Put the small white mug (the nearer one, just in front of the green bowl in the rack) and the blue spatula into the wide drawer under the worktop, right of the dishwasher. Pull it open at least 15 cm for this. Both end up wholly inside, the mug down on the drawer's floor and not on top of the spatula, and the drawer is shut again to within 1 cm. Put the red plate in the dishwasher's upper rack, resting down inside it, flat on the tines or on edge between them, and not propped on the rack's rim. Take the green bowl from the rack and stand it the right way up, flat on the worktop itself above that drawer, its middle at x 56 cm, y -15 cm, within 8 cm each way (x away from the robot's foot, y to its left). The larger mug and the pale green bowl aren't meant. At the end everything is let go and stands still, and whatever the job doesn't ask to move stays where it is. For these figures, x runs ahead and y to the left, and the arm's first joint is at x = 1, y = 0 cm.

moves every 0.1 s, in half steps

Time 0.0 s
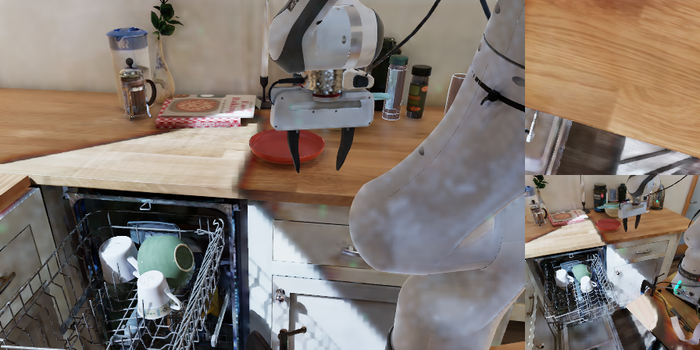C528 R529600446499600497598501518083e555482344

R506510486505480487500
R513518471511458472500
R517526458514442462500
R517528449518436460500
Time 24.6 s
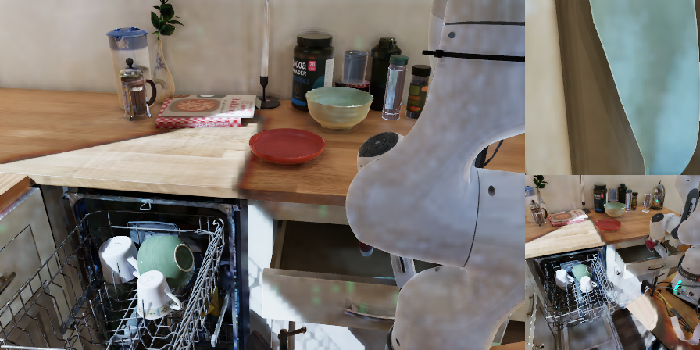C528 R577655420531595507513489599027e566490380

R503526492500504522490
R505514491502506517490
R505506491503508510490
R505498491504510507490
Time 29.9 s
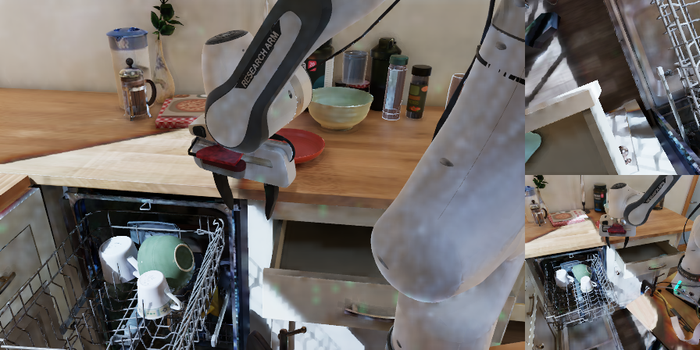C528 R491616429509599512410503543082e552483353

R341528521484442508500
R340530523486444507500
R339530522485444505500
R339530522487444504500
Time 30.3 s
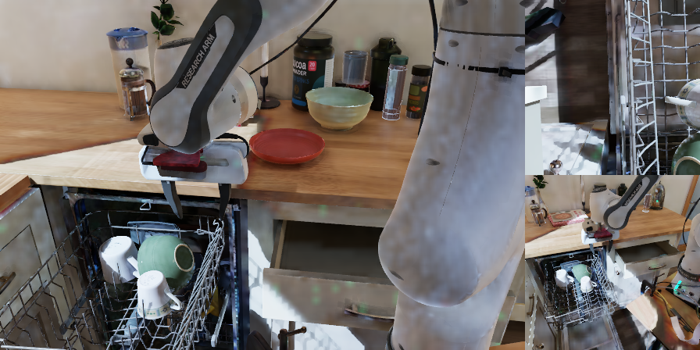C528 R467620430503600507400503509082e537487364

R339528522487442504500
R341528521486442503500
R341526521486444503500
R389516519490464503500
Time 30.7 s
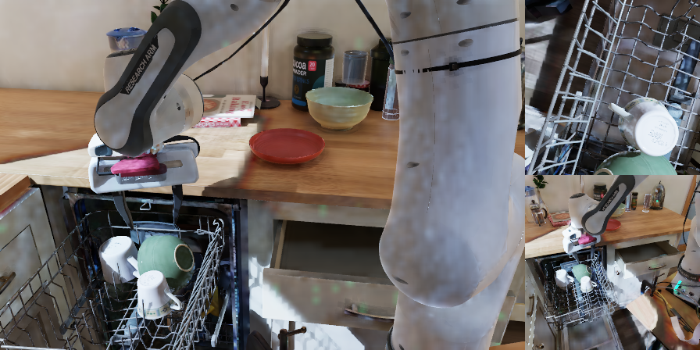C528 R442625431501600503403502476082e524494373

R438508519492484502500
R481498516
R504488513
R512482510
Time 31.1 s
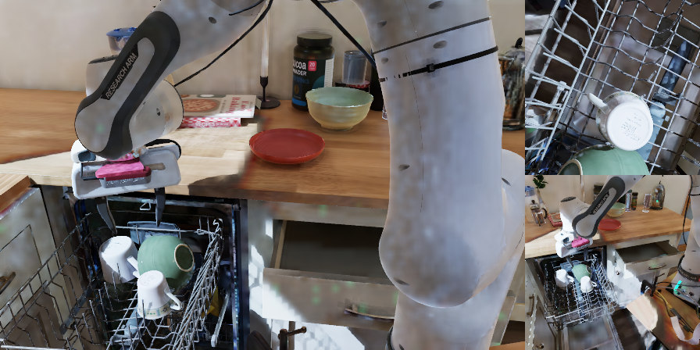C528 R435628432501600501405501469082e518499377

R512480507499506503500
R514482506
R513484503
R512488496
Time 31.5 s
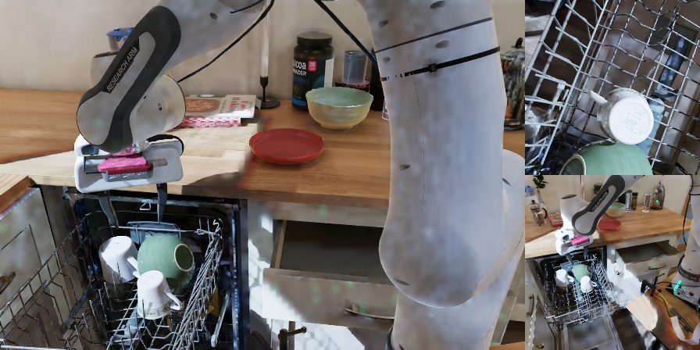C528 R436626434500600500404500472082e519498377

R510494493
R507500492
R505504493
R500504496
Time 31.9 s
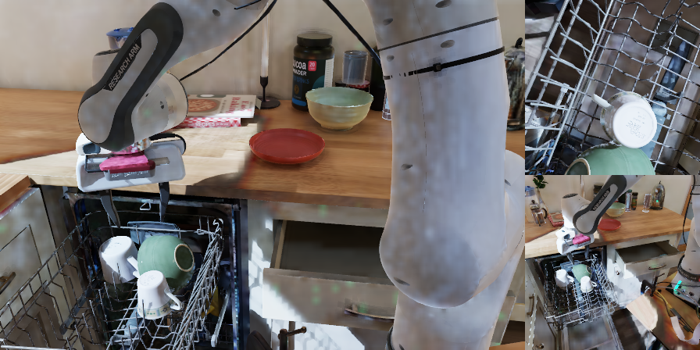C528 R438625433501600500404501472082e520497376

hold
R495500503
R496500504
R496500504
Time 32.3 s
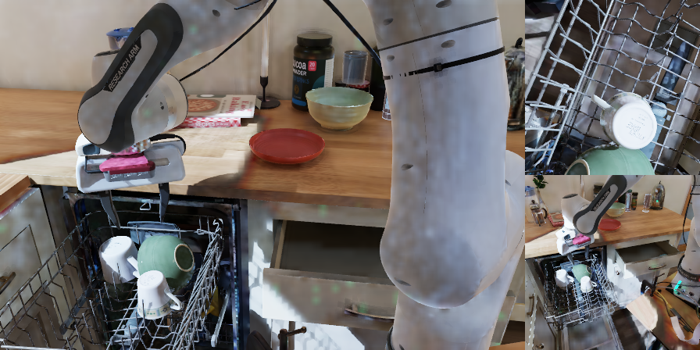C528 R438625433500600500404501471082e520497376

R497500504
hold
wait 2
R503544492498484501500
R505586484498466501500
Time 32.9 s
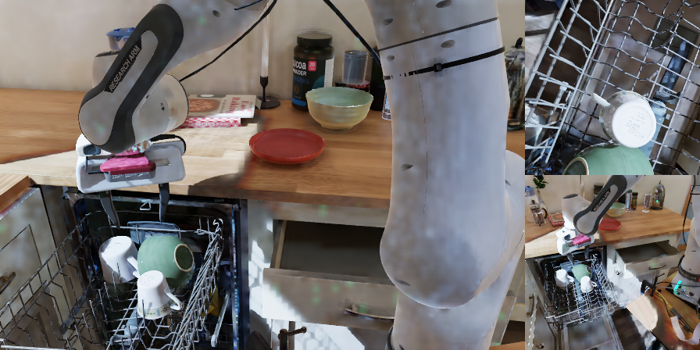C528 R437625433500600501404500470082e520497376

R508626476497452499500
R509650473497446499500
R505652479497450499500
R505644487499456498500
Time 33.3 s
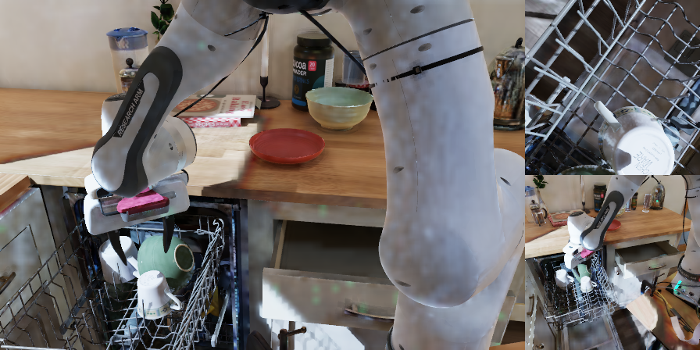C528 R440646428500600499415499447082e514504381

R501622497499470498500
R496602502500480500500
R490576507500488500500
R487558511500492500500
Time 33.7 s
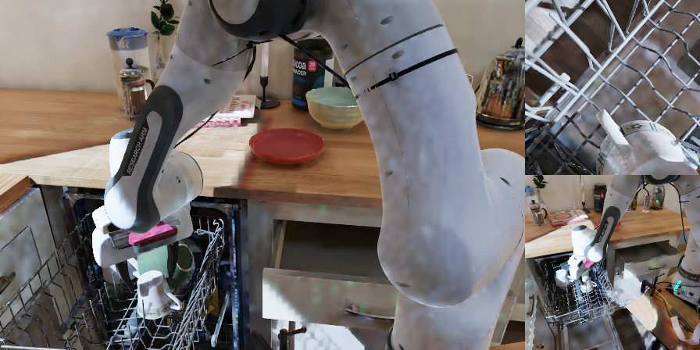C528 R441660426500600499420499440082e509511386

R487536513500494500500
R488522512502494499500
R490514512502494499500
R492512511502494499500
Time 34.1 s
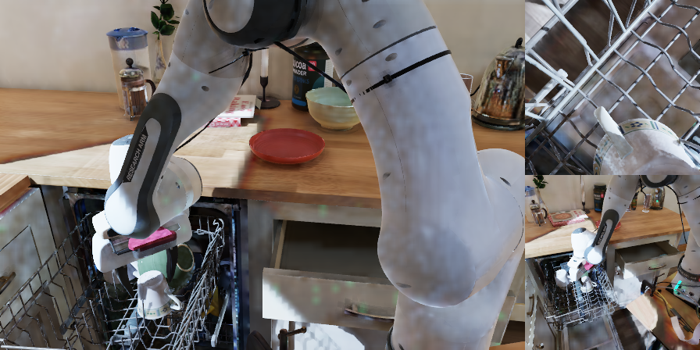C528 R440663427500600499420499440082e508513388

R494512510
R494512510
R495512507
R495510503
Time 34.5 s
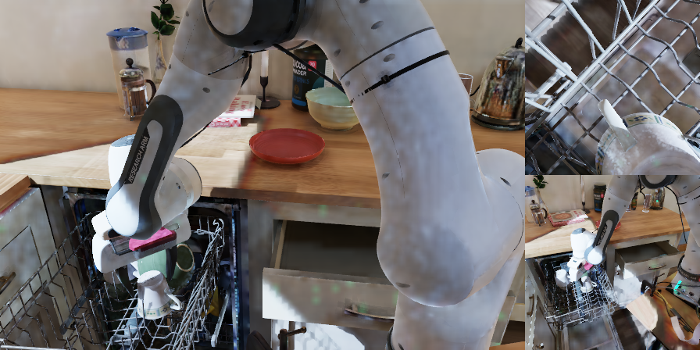C528 R440664428500600500422500437082e507514388

R496508500498500501460
R497502499498502501460
R498500496498502501460
R496500493500502500460
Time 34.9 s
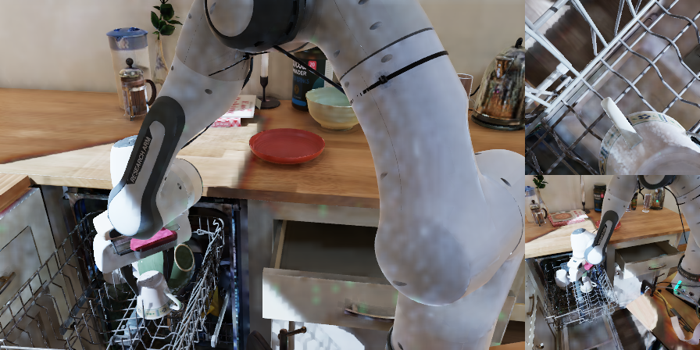C528 R440664429500600499422499438065e508515390

R496500493500502500460
R496500493500502500460
R496500493
R496500493
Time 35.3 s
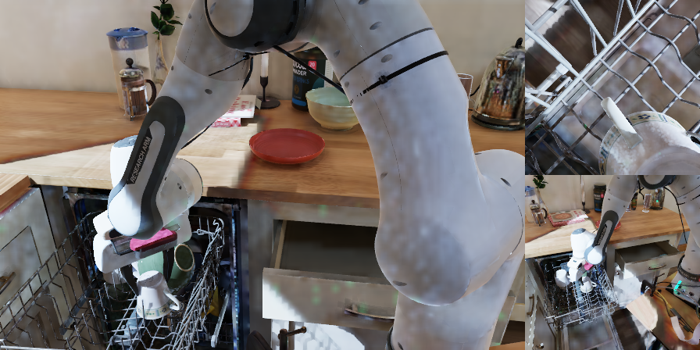C528 R440664429500600499422499438065e508515390

R496500493
R496500493
R496500493
R496498493
R496500493
R497500495
R497470495
R497440495
R497388495
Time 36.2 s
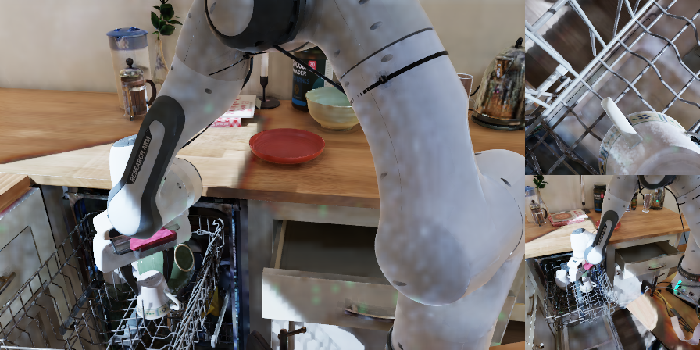C528 R440663429500600499421500438065e509513389

R497338495
R504304494
R517290494501504502490
R555314495500514500490
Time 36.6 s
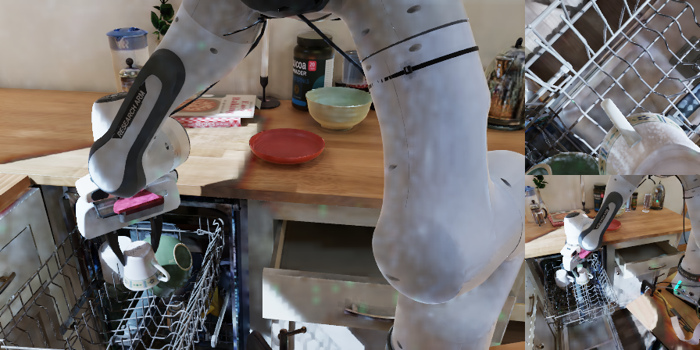C528 R436640428500600500421500438065e516503383

R590346498500522500490
R631392502498534501490
R657424502498544501490
R682450503498554501490
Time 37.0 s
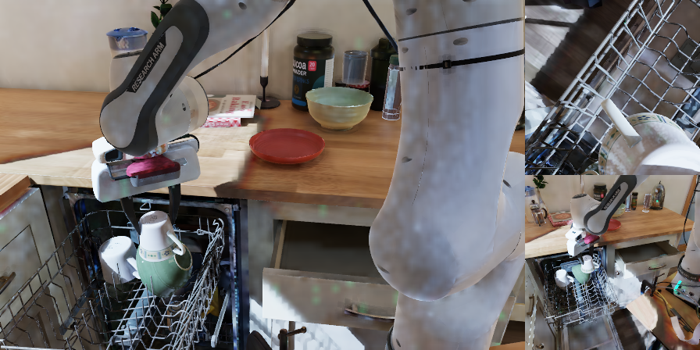C528 R449625429501600500412501452065e528492374

R695462502498562501490
R699466502499564503490
R698464503503566505490
R695462502503566505490
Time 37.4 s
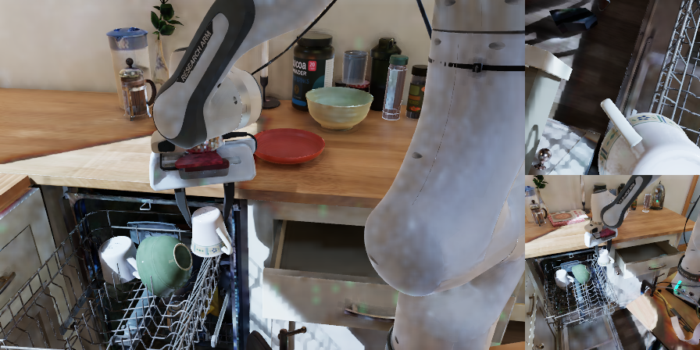C528 R476623431503600498402502482065e540486365

R691462499504566507490
R689460498504566507490
R686462497505566506490
R671472498505562506490
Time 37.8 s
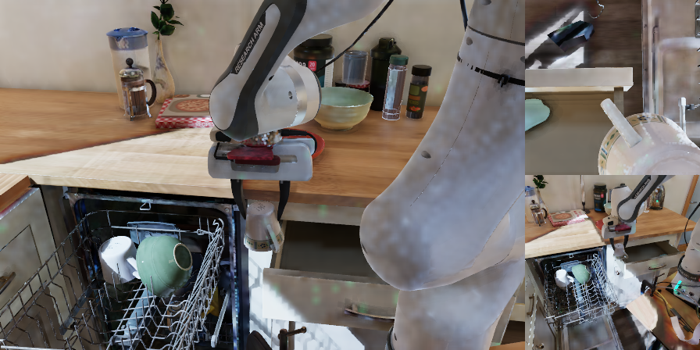C528 R500621432503600498401503511065e549483357

R657484496505556506490
R624516499505546506490
R599542502505536506490
R565580506505522506490
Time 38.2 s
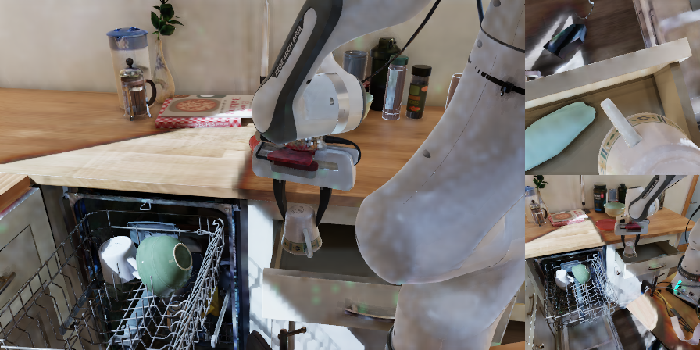C528 R520623433501600498407502536065e554482351

R540608509503514505490
R522624514501508502490
R514630515
R511612517
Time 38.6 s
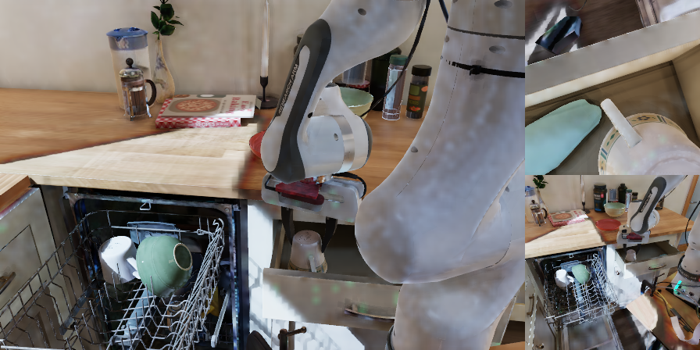C528 R524641433501600500409501541065e548486368

R509590518
R508556521
R507528519
R508506516
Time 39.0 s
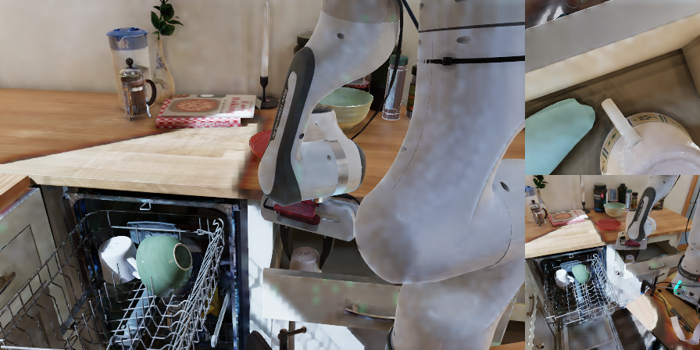C528 R524651434501600499409501542065e543490379

R500500500500500500490
R500500500
hold
hold
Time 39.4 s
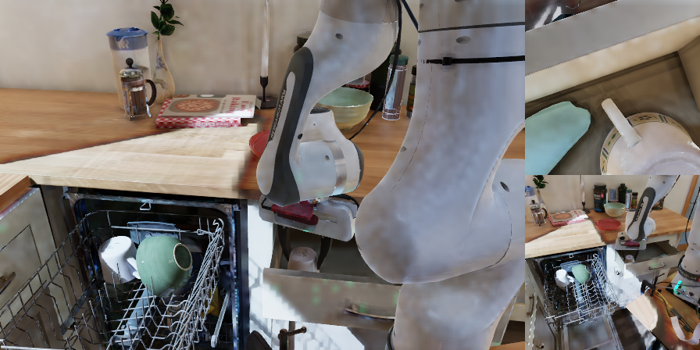C528 R523651434501600499409501542065e543491379

R504500500
R507500501
R507500501
R507500501
R507500501500500500514
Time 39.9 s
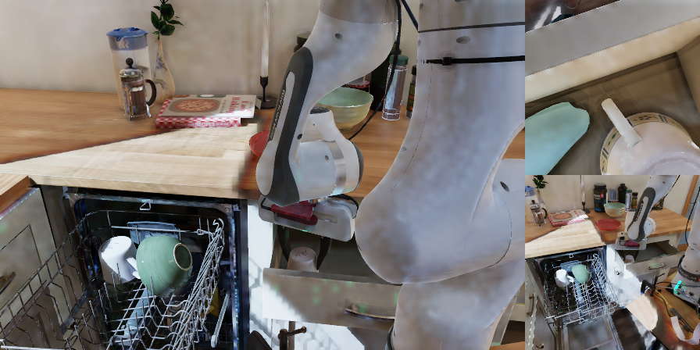C528 R523651434501600499409501542066e543491380

R507500501500500500510
R507500501500500500507
R507500501
R504498500
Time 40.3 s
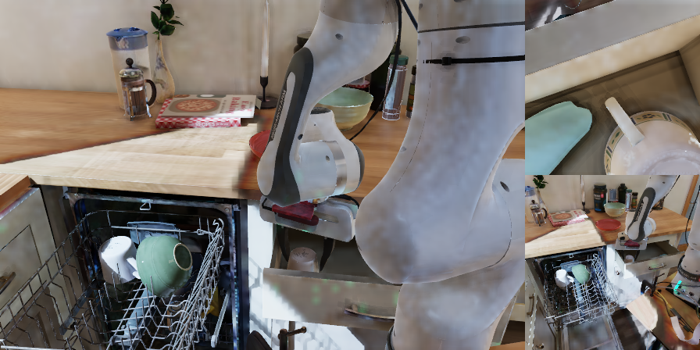C528 R523651434501600499409501542075e543491380

hold
hold
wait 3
R501456497
R501414497
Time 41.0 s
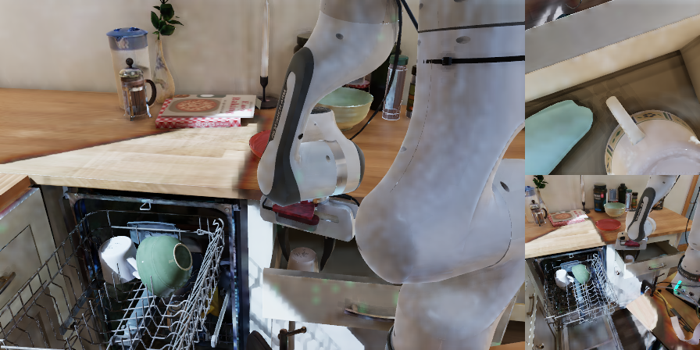C528 R523650434501600499409501542075e544490378

R500374496
R499342494
R497356463504490489484
R496382433506482477484
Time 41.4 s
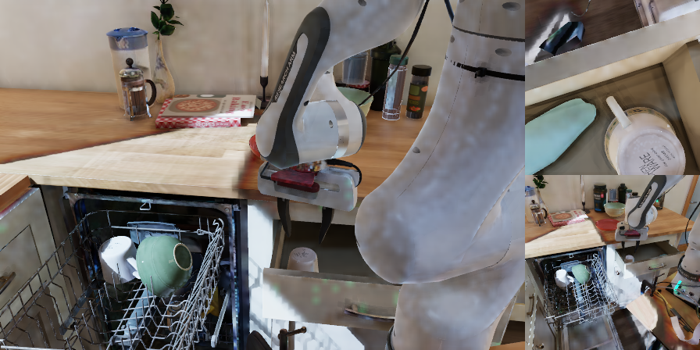C528 R523632433503600498408504539063e550484361

R490430385508472458466
R484468354509466446472
R482494342511462441462
R483504348513460440475
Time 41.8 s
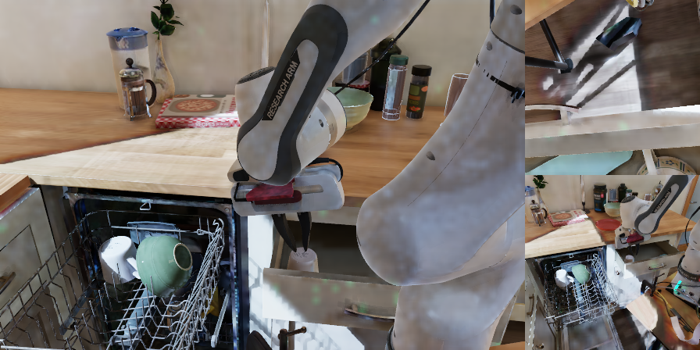C528 R519628412528596502406527520013e551482346

R492538390515468450482
R498568432516476461494
R504586476513488476500
R502600499506496486500
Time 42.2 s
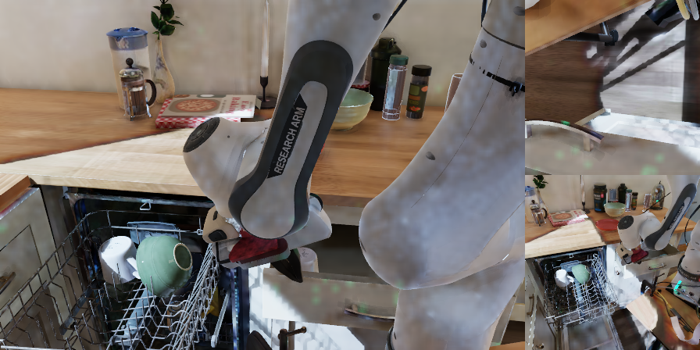C528 R519635400546587516411545510000e546483348

R497586526502500495500
R492566546502502499500
R490542565504500500500
R492526578510500502500
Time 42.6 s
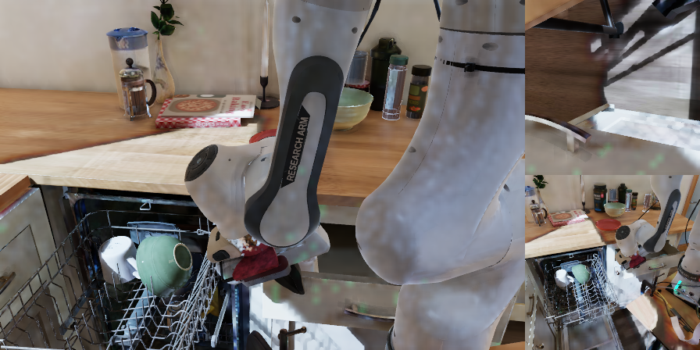C528 R520644405549586517413548509000e539486365

R497514589516496501500
R500508605521494501500
R504502625525492501500
R507502640527492500500
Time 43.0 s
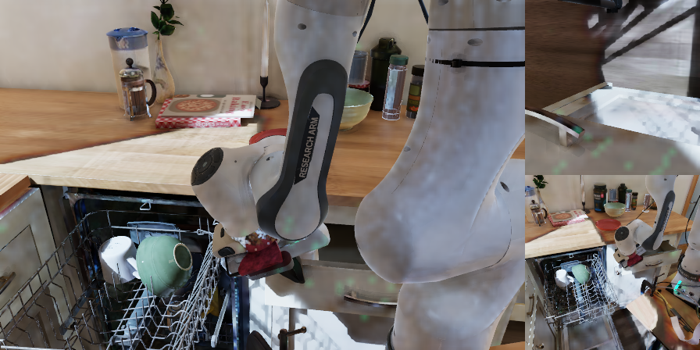C528 R522646416548584526412547508000e539488372

R507502655529490499500
R509502663530490498500
R507502655530490497500
R507502646528490497500
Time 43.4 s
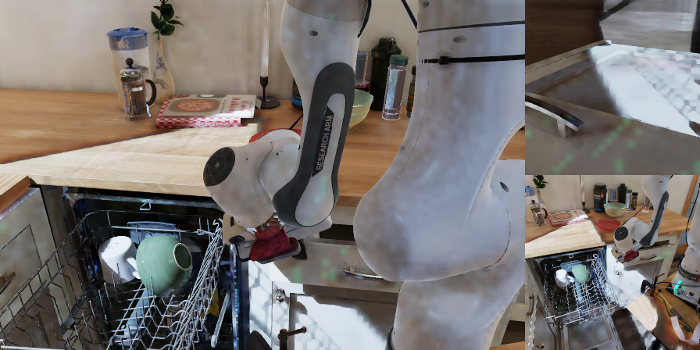C528 R524646433547580537412547508000e539491378

R503502623524492499500
R501500606522494500500
R498500581518496500500
R496500564514498502500
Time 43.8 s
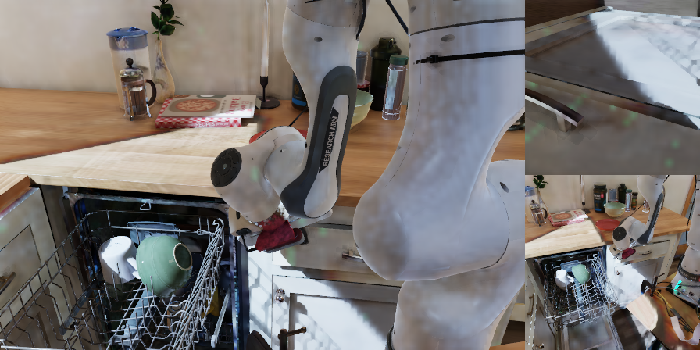C528 R526646449547575546413548509000e538494384

R494500552513498503500
R494500547511498504500
R495500540510498502500
R494500534508500503500
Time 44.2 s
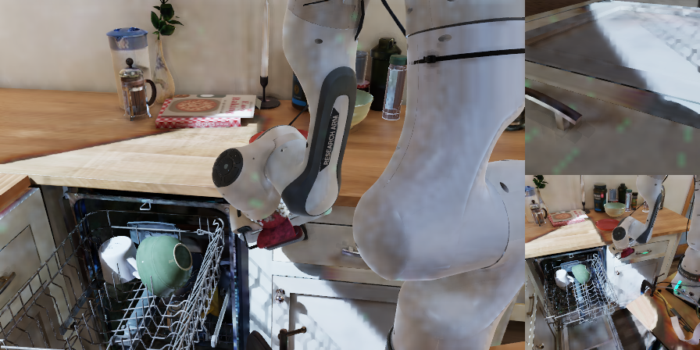C528 R526646452546575548413548509000e538495386

R495500529508500503500
R495500527508500503500
R495500527508500503500
R495500527508500503500
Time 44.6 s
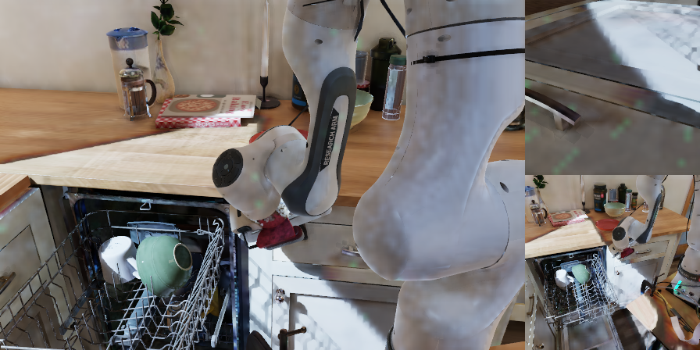C528 R526646452546574548413548510000e538495386

R495500527505498502500
R495498527505498502500
R495496527
R495496527
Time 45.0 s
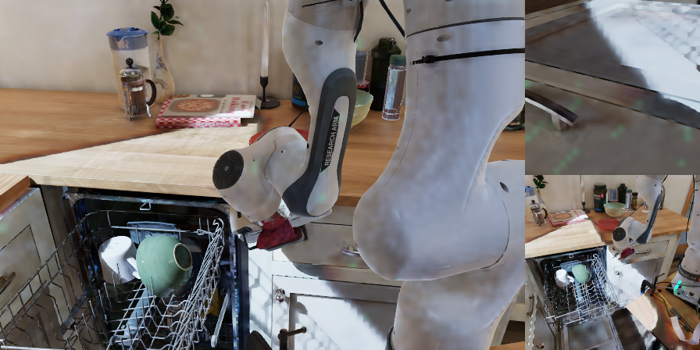C528 R526646452546574549413548510000e538495386

R495496527
R490480480
R484462436
R481438402503500505500
R484414374499502507500
R496374388492508515500
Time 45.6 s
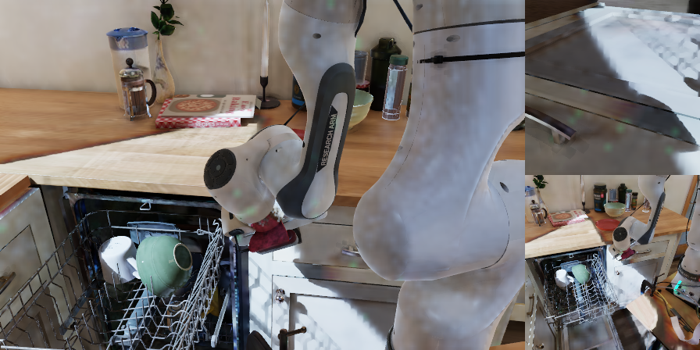C528 R521642443544576547411545510000e540491378

R505344415486508522500
R510322448482508531500
R514314464482508536500
R505330479483500533500
